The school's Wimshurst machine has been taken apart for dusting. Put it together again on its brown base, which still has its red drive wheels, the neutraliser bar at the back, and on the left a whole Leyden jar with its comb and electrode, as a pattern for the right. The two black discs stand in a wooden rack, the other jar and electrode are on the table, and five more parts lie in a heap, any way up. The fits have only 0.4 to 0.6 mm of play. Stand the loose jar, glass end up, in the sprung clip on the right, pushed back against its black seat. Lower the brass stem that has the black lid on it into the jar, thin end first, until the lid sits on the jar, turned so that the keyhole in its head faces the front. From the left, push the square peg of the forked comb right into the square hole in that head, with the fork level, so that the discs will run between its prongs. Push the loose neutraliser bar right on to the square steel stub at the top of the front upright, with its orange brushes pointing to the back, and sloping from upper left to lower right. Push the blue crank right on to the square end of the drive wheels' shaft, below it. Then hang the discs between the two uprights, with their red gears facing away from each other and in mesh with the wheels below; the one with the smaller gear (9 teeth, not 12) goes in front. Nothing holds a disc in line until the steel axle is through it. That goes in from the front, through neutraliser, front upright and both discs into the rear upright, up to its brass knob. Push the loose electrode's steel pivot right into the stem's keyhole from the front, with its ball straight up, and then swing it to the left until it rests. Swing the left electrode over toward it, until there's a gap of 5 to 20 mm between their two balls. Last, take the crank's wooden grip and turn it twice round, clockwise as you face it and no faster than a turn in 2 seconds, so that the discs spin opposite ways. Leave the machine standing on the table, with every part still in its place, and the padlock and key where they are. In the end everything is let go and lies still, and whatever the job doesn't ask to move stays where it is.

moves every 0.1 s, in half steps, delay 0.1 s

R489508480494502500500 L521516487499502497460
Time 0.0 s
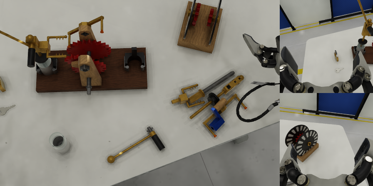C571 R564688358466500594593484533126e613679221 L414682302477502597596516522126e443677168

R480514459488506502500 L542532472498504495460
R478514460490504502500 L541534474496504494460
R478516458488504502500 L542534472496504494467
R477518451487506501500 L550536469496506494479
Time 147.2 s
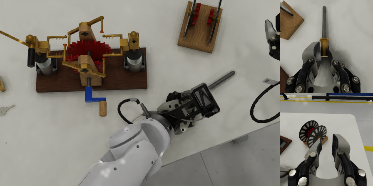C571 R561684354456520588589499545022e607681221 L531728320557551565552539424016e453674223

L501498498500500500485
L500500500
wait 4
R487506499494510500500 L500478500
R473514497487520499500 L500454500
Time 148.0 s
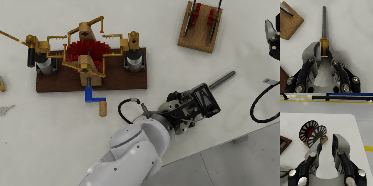C571 R561684354456520588589499545022e607681221 L531728320557551565551539424016e453674223

R451512493483524499500 L482440490496492488490
R447514493480526500500 L460444481492484477490
R442510493480526500500 L444466472489478474490
R444512494480528500500 L444476468487478473490
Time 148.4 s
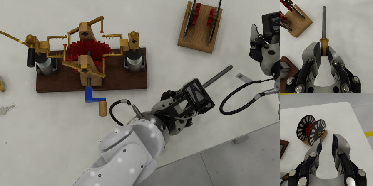C571 R555690353477535591597502524022e596685223 L527717317557548567561531427016e447675217

R441510495482528501500 L445482466486478472490
R441516495480526502500 L444482468487478473490
R443516496478526502500 L444482468487478473490
R445516497478528500500 L445482466487478473490
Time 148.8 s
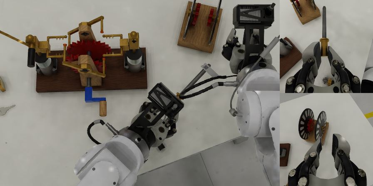C571 R547695352498549587600503501022e581686229 L516712311555543572576510436016e442677204

R442516500480528500500 L446480469487476473490
R444520500480528500500 L447480467487478473490
R462526519487518501500 L447480467488478471490
R479534535491510501500 L444480468487478473490
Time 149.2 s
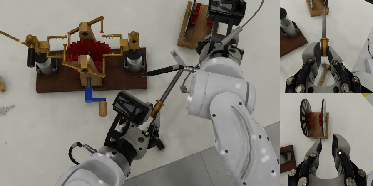C571 R538700352515562577598501480022e567683237 L505707305551539577585488449016e438678191

R501522524496506498500 L447480467487478473490
R499504508 L447480467487478473490
L447480467487478473490
L447480467489478474490
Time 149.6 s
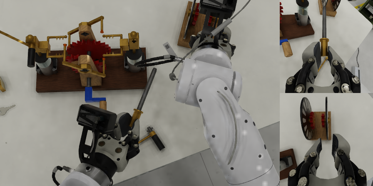C571 R537704356518564575597500477022e563682241 L494703299545537581588467466016e436676180

L447480467489478474490
L447480467487478473490
L447478467488478471490
L450480468489480474490
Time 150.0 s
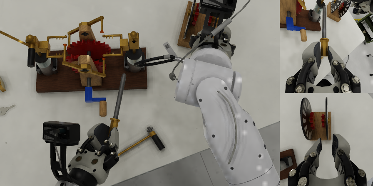C571 R537704356518563575597500477022e563682241 L485699294540536585584449482016e436674170

L467488480493488486490
L473488487495490487490
L471486486494488484490e513496473
L471488486493488486490e513496473
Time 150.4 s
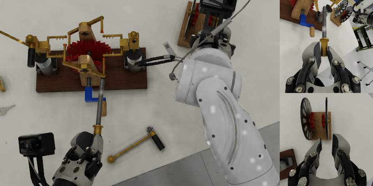C571 R537704356518563575597500477022e563682241 L476695290535536587577436496016e436671162

L482488490496490488490
L490490504499494493490
L495494513
L495492517502498496490
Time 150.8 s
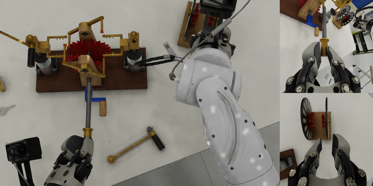C571 R537704356518563575597500477022e563682241 L472694289532537588573431502016e438671160

L495494517
L495496517499498497490
L495496517
L499494513500500496490
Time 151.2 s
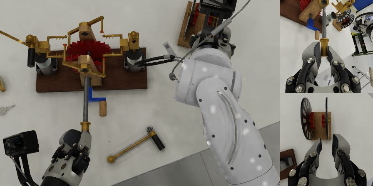C571 R537704356518563575597500477022e563682241 L471693291531537588572431504016e438672162

L500496506
L499496502
L499496502
L501496503
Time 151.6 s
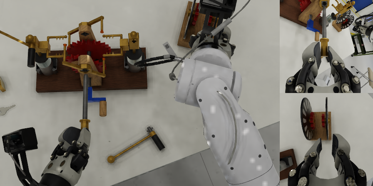C571 R537704356518563575597500477022e563682241 L470693293532536588571429504016e438673163

L501496503
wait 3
L501498503
L500498506499498502490
L499500508
L501498507
L500502506
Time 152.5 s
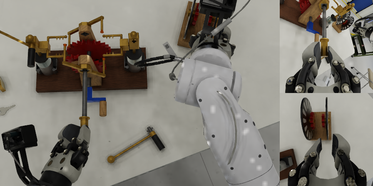C571 R537704356518563575597500477022e563682241 L470692294531537588571430505016e438673164

L500504504
L501502503
L501502503
L500502504
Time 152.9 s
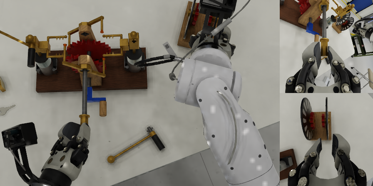C571 R537704356518563575597500477022e563682241 L470692295531536588571430505016e439673165

L500502504
L500502504
L500502504
L500502504
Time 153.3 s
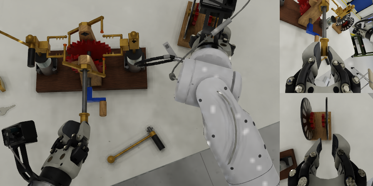C571 R537704356518563575597500477022e563682241 L470692296531537588571430505016e439674166

L502502505
L501502509
L500502511
L502500512
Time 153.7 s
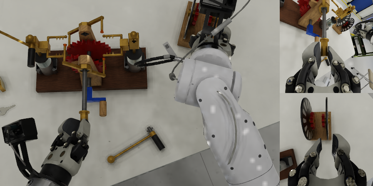C571 R537704356518563575597500477022e563682241 L470692297531537588571430505016e439674167

L501502513
L500502515
L500500515
L500500511
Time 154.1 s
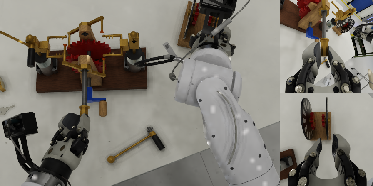C571 R537704356518563575597500477022e563682241 L470692300531537588571430505016e439675170

L501502507
L501502507
L500502504
hold
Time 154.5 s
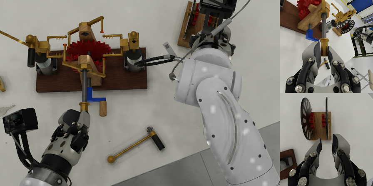C571 R537704356518563575597500477022e563681241 L470692302531537588571430505016e439676172

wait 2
R505508515493502501500
R506512526487502501500
R509508530487500499500
R509506525492500499500
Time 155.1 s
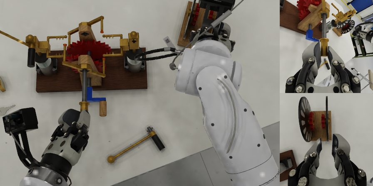C571 R537706358518567572597499476022e562680244 L470692302531537588571430505016e439676172

R509508519
R507510514
R508510512
R508510512498500499500
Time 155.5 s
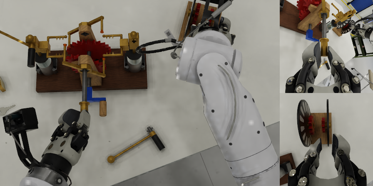C571 R538707362518570569597498476022e562678249 L470692302531537588571430505016e439676172

R508510512
R506508511
R506504507
R506502502
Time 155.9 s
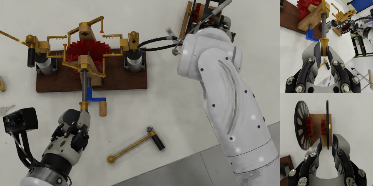C571 R538709364518570569597498477022e562678250 L470693302531537588571430505016e439676172

R504500502
R504500502
R504500502
R504500502
hold
R502500501500500500478
R502500501500500500478
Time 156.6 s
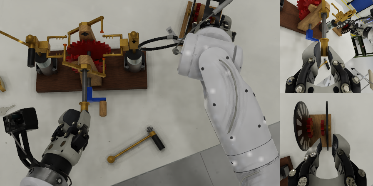C571 R539709364518570569597498477017e562678250 L470693302531537588571430505016e439676172

R500500500500500500488
hold
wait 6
R500476500
R500452500
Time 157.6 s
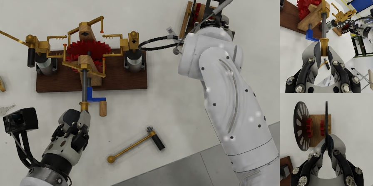C571 R539709364518571568597498476004e562678251 L470693302531537588571430505016e439676172

R511420500502490501497
R520404498502480501497
R536406498503472499497
R541416495503466499497e528506505
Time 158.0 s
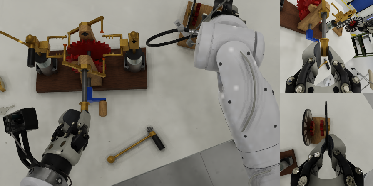C571 R541695362510572569599498487004e565678253 L470693302531537588571430505016e439676172

R536428491502464501497e521504502
R522440488501464503497
R508446490502466501497
R498450490502466501497
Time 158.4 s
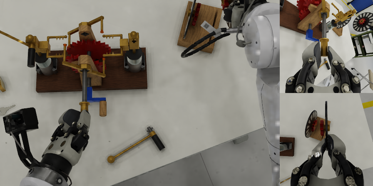C571 R545683359493572569599498512004e570678254 L470693302531537588571430505016e439676172

R488470493500480504497
R487490495499494508497e441478491
hold
R500496500
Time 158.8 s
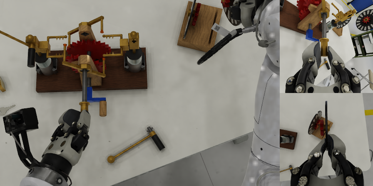C571 R545677358482572568596498528004e552673252 L470693302531537588571430505016e439676172

R500496500
hold
hold
hold
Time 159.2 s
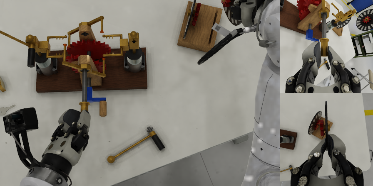C571 R545676358482571568596498528004e552673252 L470693302531537588571430505016e439676172

hold
R492496499504490495497
R484492498510480491497
R478490495514474488497
R476492494514470486497e551522497
R474490494514468486497e559524503
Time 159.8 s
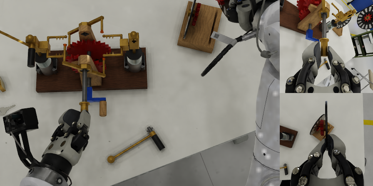C571 R540674357475567570590490542004e555675251 L470693302531537588571430505016e439676172

R481492494516468483497
R476492494516468483497
R476492494515468485497
R474492494514468486497
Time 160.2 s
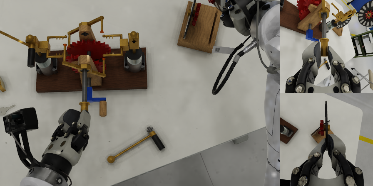C571 R535672356465562571576474560004e564678251 L470693302531537588571430505016e439676172

R476492494515468485497
R476492494515468485497e568506518
R476490494515470485497e583502524
R481494494516470483497
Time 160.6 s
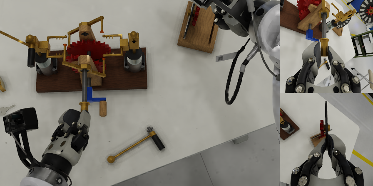C571 R530669355454557568557460572004e573679254 L470693302531537588571430505016e439676172

R476494494515468485497
R477494497515468485497e570484529
R476492496515468485497e582478536
R482494497514468482497
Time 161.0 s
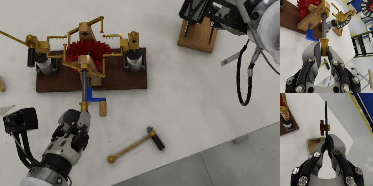C571 R525667354445555563537448577004e584678257 L470693302531537588571430505016e439676172

R478492495516468483497
R477490497515470485497e558466533
R477492497515470485497e564458538
R483494499516470483497
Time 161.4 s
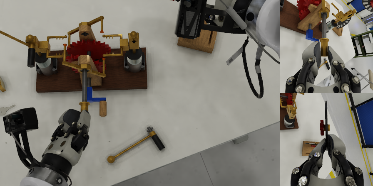C571 R519664352436554554509435576004e597671265 L470693302531537588571430505016e439676172

R479492498516468483497
R468490498511468483497e562420554
R465492496508468482497e550406562
R452492495493476486497
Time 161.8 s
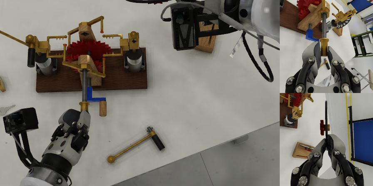C571 R512662351429557542484429568004e606659274 L470693302531537588571430505016e439676172

R441494495479486489497
R451492497483492495497
R458494498479502498497
R454502496468510498497e465454533
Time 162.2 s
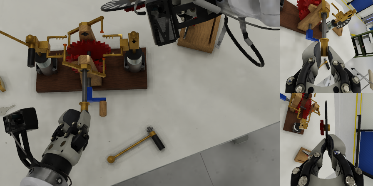C571 R502661348429565528473439575004e603647284 L470693302531537588571430505016e439676172

R445500492465512501497e461448536
R455500499466514499497
R454502496464512498497
R451502493463512500497
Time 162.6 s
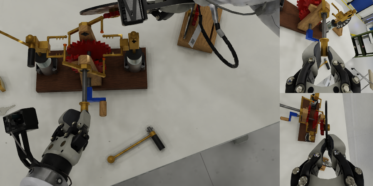C571 R492662345431571515480461590004e595639290 L470693302531537588571430505016e439676172

R450502494465514501497
R452502495465514501497e447470513
R451510493463512500497e446470510
R454520496464512498497
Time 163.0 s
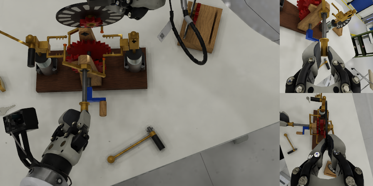C571 R481661341431572502489486598004e583635293 L470693302531537588571430505016e439676172

R471540497478508500497
R491550501492504499497
R502554501494504498497
R498540499
